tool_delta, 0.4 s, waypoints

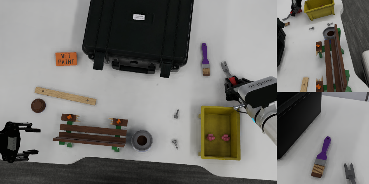R 266 960 260, -22 71 67, 95 -1 32, 18. L -253 839 81, 66 75 10, -9 22 -97, 47. Camera 975, 0 97 23, 100 0 0

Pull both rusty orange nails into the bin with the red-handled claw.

R500500500500500500482 L525499572499500499501
